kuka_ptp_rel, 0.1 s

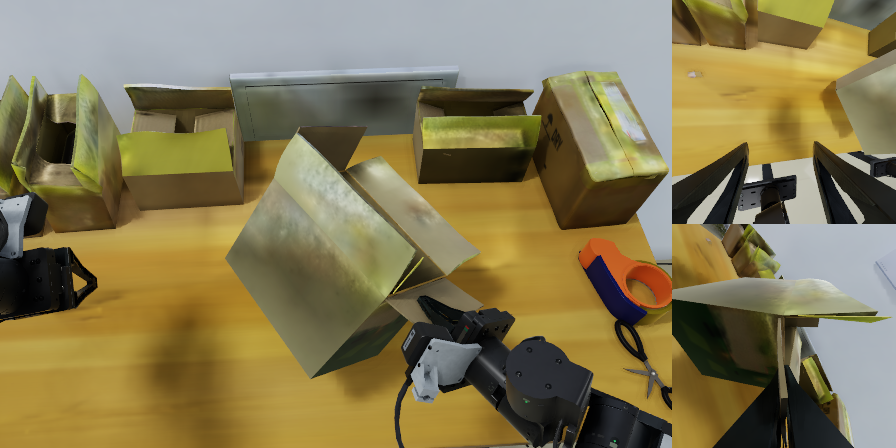R joints 56 42 28 -2 23 -48, 220 -104 241, 82 51 -25, 49 -39 78, 2. L joints 17 73 85 -82 19 9, 256 331 270, 40 -22 -89, 2 -97 25, 66. Camera -48 22 880, 52 -3 -85, -5 -100 0

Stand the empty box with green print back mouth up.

R: PTP_REL {A1 -6.44, A2 -0.03, A3 -0.93, A4 0.00, A5 -8.46, A6 1.23}
R: GRIP(0.0)
L: PTP_REL {A1 1.80, A2 -1.73, A3 -5.08, A4 0.92, A5 5.57, A6 0.39}
L: GRIP(40.2)
